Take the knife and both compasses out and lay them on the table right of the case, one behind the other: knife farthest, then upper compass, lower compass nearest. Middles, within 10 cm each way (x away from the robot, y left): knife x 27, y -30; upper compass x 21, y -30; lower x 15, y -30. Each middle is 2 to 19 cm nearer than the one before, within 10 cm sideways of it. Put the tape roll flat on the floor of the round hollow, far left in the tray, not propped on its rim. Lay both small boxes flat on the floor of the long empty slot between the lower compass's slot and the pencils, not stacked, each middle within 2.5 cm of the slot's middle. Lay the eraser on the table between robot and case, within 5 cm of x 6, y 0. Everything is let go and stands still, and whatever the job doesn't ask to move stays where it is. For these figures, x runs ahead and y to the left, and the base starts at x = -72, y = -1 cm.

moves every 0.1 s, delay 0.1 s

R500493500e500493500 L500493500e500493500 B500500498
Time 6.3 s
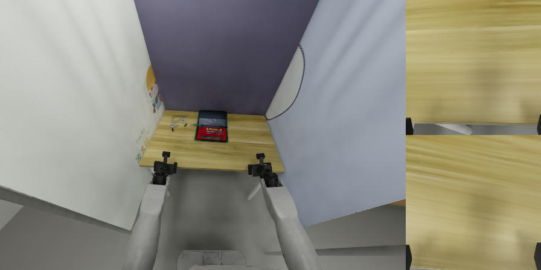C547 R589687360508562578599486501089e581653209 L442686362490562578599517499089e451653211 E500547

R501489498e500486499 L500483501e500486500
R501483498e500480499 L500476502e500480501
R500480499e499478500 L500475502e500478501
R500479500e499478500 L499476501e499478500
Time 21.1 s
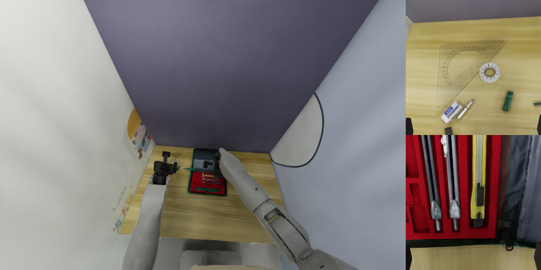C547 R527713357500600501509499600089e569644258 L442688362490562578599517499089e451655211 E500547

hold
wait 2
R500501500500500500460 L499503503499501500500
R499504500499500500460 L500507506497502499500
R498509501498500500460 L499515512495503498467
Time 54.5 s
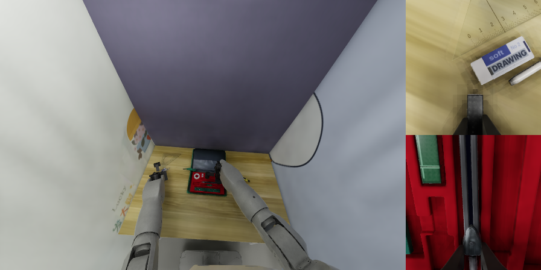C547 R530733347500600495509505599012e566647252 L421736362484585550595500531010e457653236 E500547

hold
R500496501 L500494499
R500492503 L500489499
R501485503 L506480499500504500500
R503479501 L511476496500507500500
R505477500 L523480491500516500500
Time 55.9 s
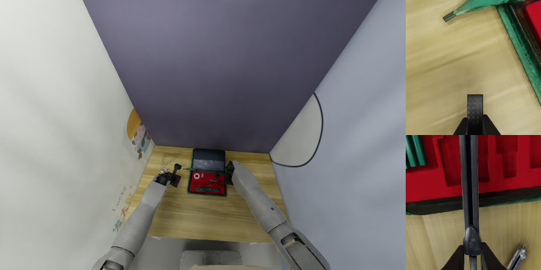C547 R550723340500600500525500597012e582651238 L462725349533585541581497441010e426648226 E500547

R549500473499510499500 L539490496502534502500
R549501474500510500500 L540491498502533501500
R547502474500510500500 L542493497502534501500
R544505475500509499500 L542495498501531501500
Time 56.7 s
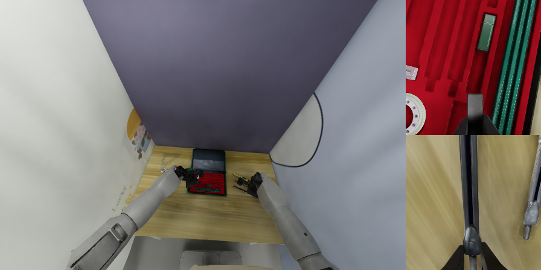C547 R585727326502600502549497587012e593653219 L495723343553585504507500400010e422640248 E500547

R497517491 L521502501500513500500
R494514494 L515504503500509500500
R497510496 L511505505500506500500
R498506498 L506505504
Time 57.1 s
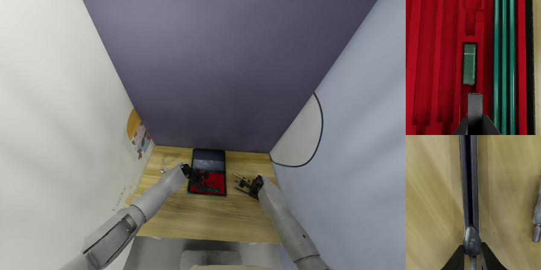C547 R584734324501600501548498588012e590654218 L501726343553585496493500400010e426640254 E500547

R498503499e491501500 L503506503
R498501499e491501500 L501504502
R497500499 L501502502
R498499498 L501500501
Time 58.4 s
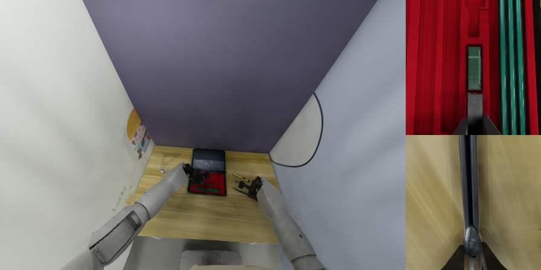C547 R584736324501600501548498588012e588654219 L502728344553585495492499400010e429640256 E500547

hold
R500499500500501500515 L500502500
R500499500500501500515 L499506500
R500499500500500500511 L499508500
L500508500
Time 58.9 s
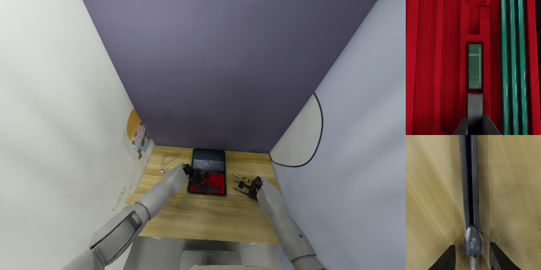C547 R584736324501600501548498588026e588654219 L501730343553585495492499400010e430640256 E500547

L501505501
L501503501
R500494500 L501502501
R500490500
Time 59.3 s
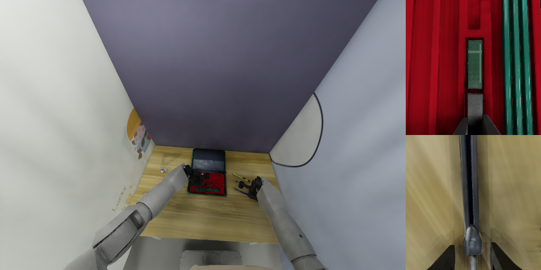C547 R584735324501600501548499588026e588654218 L502732344553585495492499400010e431641257 E500547

R500480500502500503500e500500492
R501474499503500504500e501499488
R502467495505500509500
R500463493507499513500
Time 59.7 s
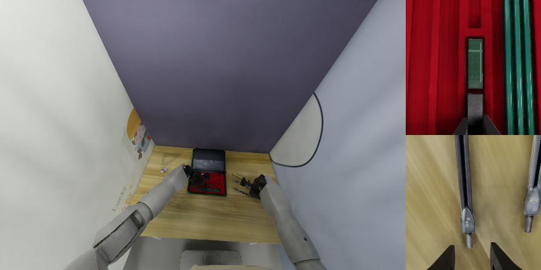C547 R583725325494600506549498587026e589654214 L502732344553585495492499400010e432641257 E500547

R500468490506499513500
R504475490505500509500
R502483491503500506500
R500488491501499503500
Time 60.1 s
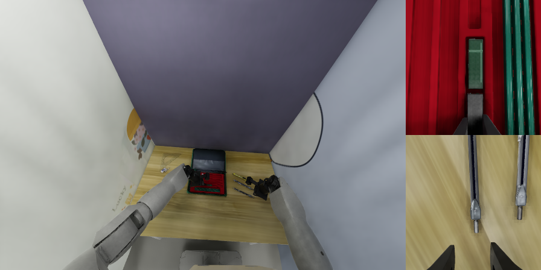C547 R584714322478597514550499587026e590654208 L502732344553585495492499400010e432641257 E500547

R500494495
R500497498
R501499499
R502499499
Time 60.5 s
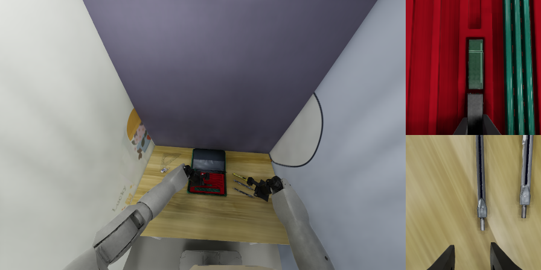C547 R583713321477596513549499587026e590654206 L502732344553585495492499400010e432641257 E500547

R502499499
R501499499
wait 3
L500499500500501500509
L500499500500501500509
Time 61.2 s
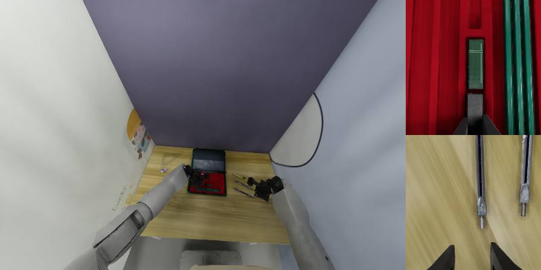C547 R583713321477597513549499587026e590654206 L502732344553585495491499400012e432641257 E500547

L500499500500500500507
hold
hold
hold
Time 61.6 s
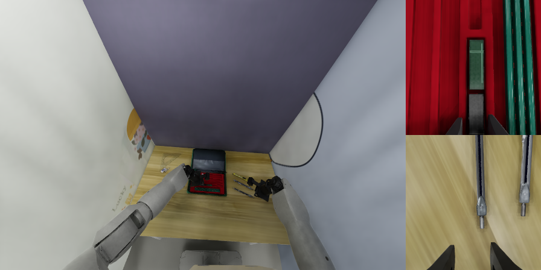C547 R583713321477597513549499587026e590654206 L502732344553585495491500400018e431640257 E500547

hold
L500493500
L499488500
L490482502500497501512
L479478505500494501512
L458482508500490502507
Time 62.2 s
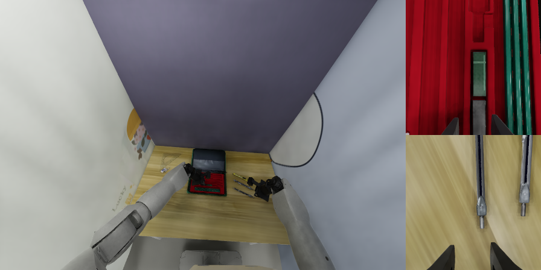C547 R583713321477597513549499587026e590654206 L502725346553585497494500400029e428640256 E500547

L445489510499487503500
L431495511498483503500
L425496513499480503500
L422498513499480504500
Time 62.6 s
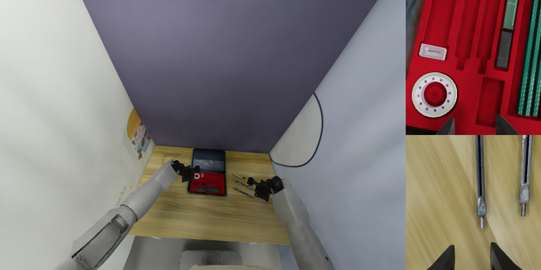C547 R583713321477597513549499587026e590654206 L478721352550586508517499402029e418637251 E500547

L423500512498480504500
L425500514498480503500
L425500515498480503500
L431502513498481503500
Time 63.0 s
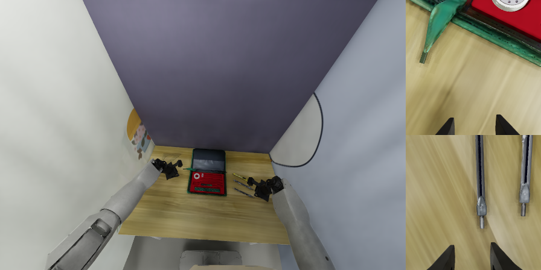C547 R583713321477597513549499587026e590654206 L448720359542588520544499410029e410634248 E500547

L437503512499482503500
L448503510499485502500
L455503508498488502500
L465503508499490502500
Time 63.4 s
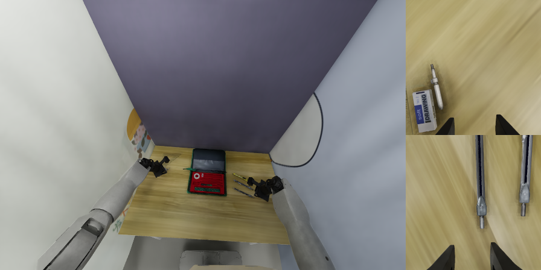C547 R583713321477597513549499587026e590654206 L427722363534590526562499422029e407633248 E500547

L471502511500492501500
L481503511500494500500
L489504511500496500500
L499505508
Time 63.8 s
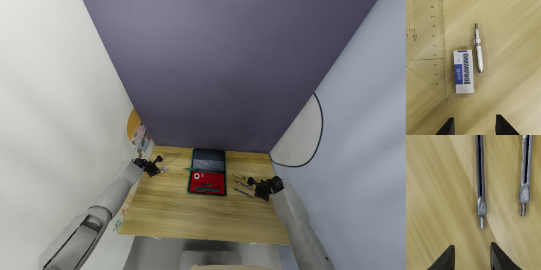C547 R583713321477597513549499587026e590654206 L417724367530591529569500428029e408632251 E500547

L502505506
L502503504
L501502503
L501500502
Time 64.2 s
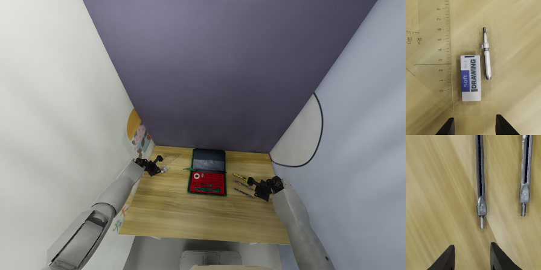C547 R583713321477597513549499587026e590654206 L417726368530591529570499428029e410632254 E500547

L500498502
L500498501
hold
hold
hold
hold
L500498501
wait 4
L501503501500499500500
L502507503500498500500
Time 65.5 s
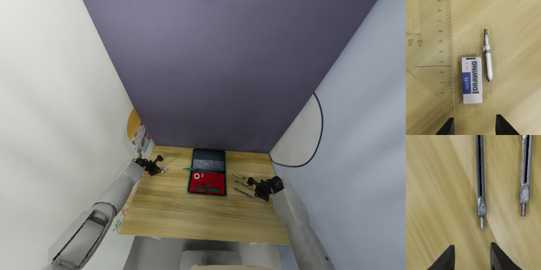C547 R583713321477597513549499587026e590654206 L417726369530591529570500428029e412632255 E500547

L505513505
L509517506500498500500
L509514506
L508511505
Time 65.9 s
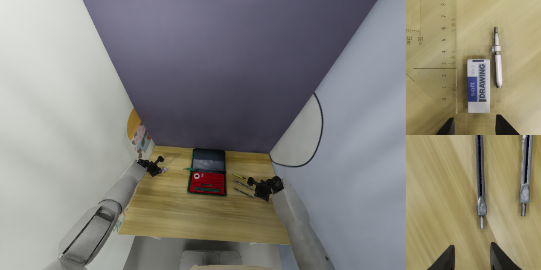C547 R583713321477597513549499587026e590654206 L418733370528591530572501431029e416633258 E500547

L504507504
L503505503
L502503502
L500502501
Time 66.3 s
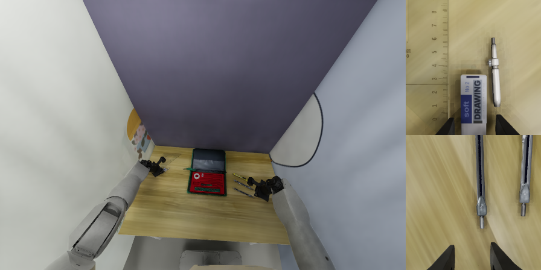C547 R583713321477597513549499587026e590654206 L419735371529591530572500430029e419633261 E500547

hold
L502499501
L502499500
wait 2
L500500500500500500483
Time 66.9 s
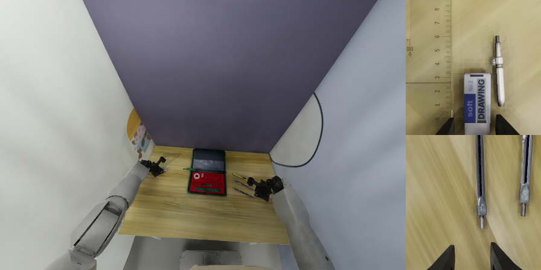C547 R583713321477597513549499587026e590654206 L419736372529591530572500430029e420633262 E500547

L501500499500500500483
L501499500500500500491
hold
hold
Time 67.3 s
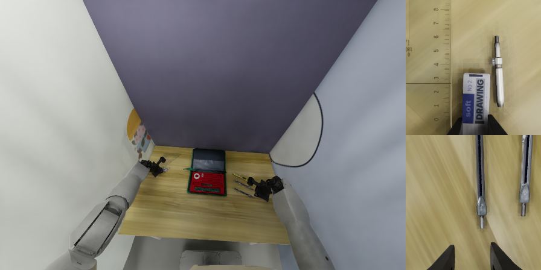C547 R583713321477597513549499587026e590654206 L420736371529591530572500430017e419633261 E500547

hold
L501494500500500500506
L500489499
L506482495500502499500
L509480488500504500500
L518483476499507500500
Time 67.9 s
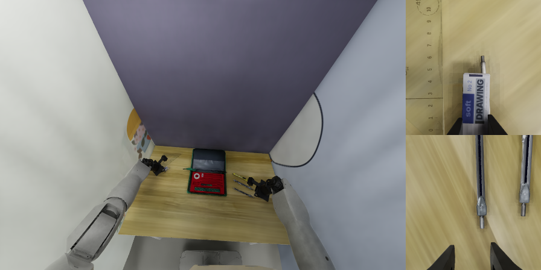C547 R583713321477597513549499587026e590654206 L425730371530590530569501428017e416634257 E500547

L528488468499510500500
L540493460499514500500
L548496455499516501500
L553498453499516500500
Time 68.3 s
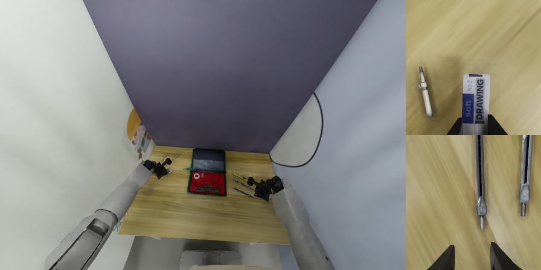C547 R583713321477597513549499587026e590654206 L439725358534591524556501417017e410635245 E500547

L552498454500516500500
L551498455500516500500
L550498455499516500500
L549498457499516500500
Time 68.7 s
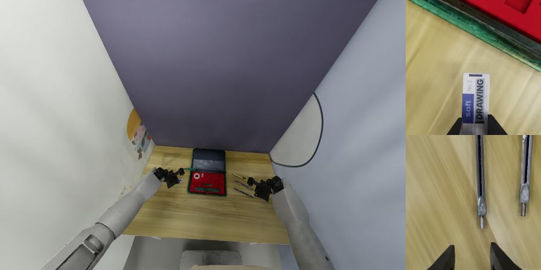C547 R583713321477597513549499587026e590654206 L462725341540590516535501407017e407637237 E500547

L550498458500516500500
L552500458500516500500
L553501457499516500500
L549502461499515500500
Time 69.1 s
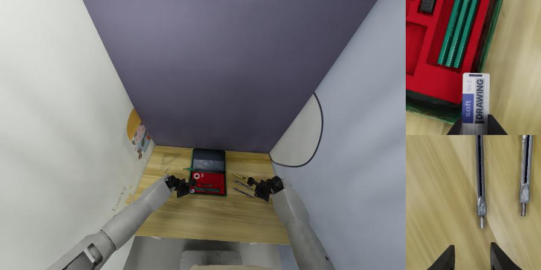C547 R583713321477597513549499587026e590654206 L481726324541591506514501401017e408638233 E500547

L547501465500514499500
L541503471500512499500
L533505477500510500500
L523509484500507500500
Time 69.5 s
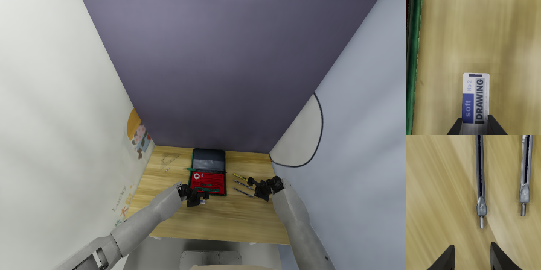C547 R583713321477597513549499587026e590654206 L498728310541591498496500400017e411641232 E500547

L516512490500505499500
L508513497
L502512500
L500509501
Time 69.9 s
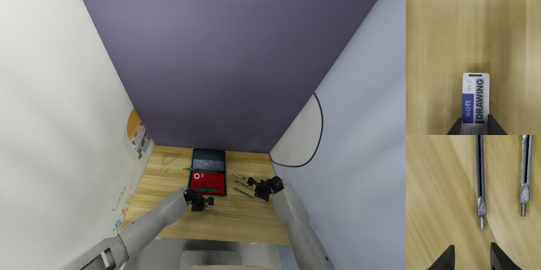C547 R583713321477597513549499587026e590654206 L503733307542591496491500400017e415643232 E500547

L500507501
L500504501
L500502501
hold
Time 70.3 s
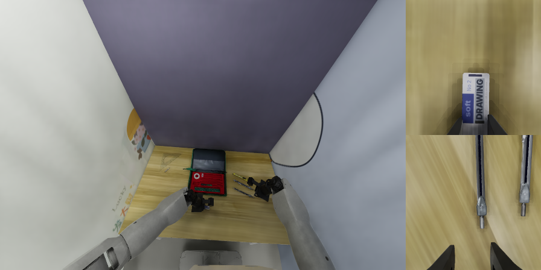C547 R583713321477597513549499587026e590654206 L503736307542591496491500400017e416643232 E500547

hold
hold
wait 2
L500499501500500501514
L499499500500500501513
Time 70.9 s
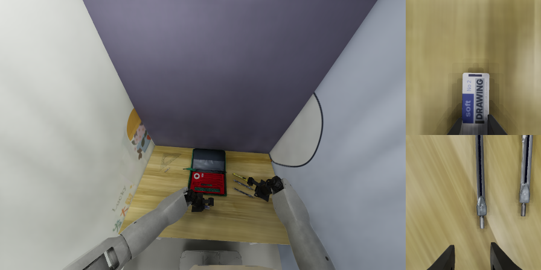C547 R583713321477597513549499587026e590654206 L503736307542591496491500400021e416643232 E500547

L500498500500500500508
hold
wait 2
L499494500
L499489500
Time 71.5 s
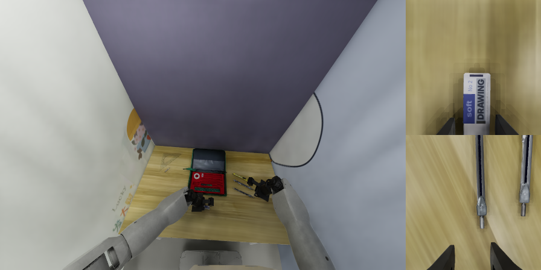C547 R583713321477597513549499587026e590654206 L503736308542591496491500400028e416643233 E500547

L499479504
L495472509
L489465525
L486461537
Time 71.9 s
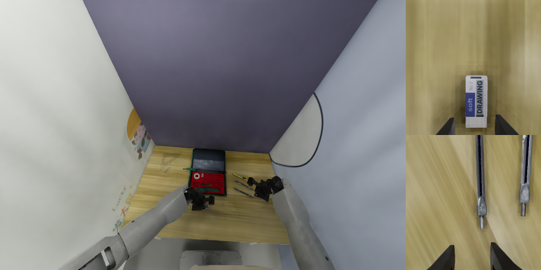C547 R583713321477597513549499587026e590654206 L503727309542591495490499400028e414641235 E500547

L480461554
L477463563
L478471562
L480478557
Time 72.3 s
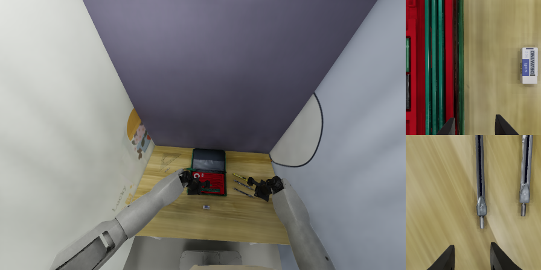C547 R583713321477597513549499587026e590654206 L494714331542591496491500400028e413637246 E500547

L485485544
L491489535
L496492523
L498494517
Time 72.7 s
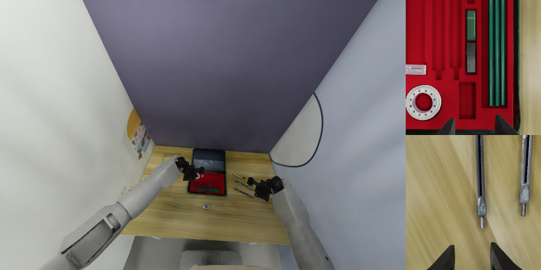C547 R583713321477597513549499587026e590654206 L488710345541591497492500400028e414634255 E500547

L499496508
L501497503
L501498500
L501498500
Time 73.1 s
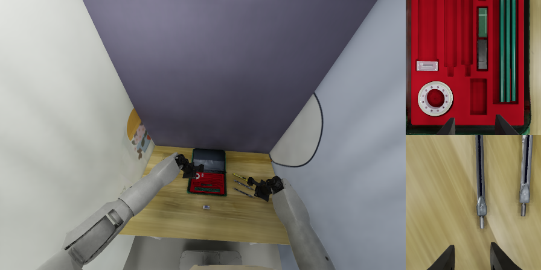C547 R583713321477597513549499587026e590654206 L488709347541591497492500400029e415633257 E500547

hold
hold
hold
hold
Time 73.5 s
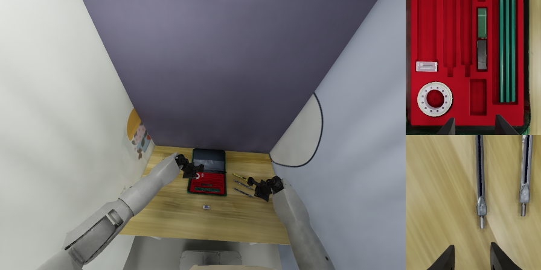C547 R583713321477597513549499587026e590654206 L488709347542591497491500400029e415633257 E500547

hold
hold
hold
hold
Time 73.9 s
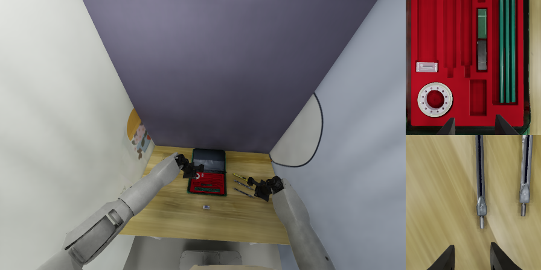C547 R583713321477597513549499587026e590654206 L488709347542591497491500400029e415633257 E500547

hold
hold
hold
hold
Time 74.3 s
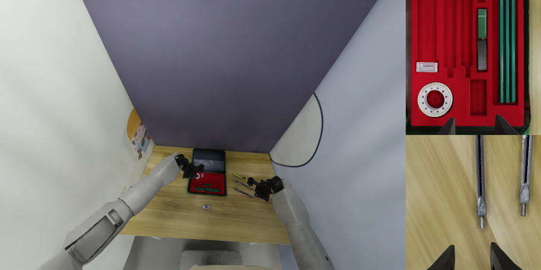C547 R583713321477597513549499587026e590654206 L488709347542591497491500400029e415633257 E500547

done
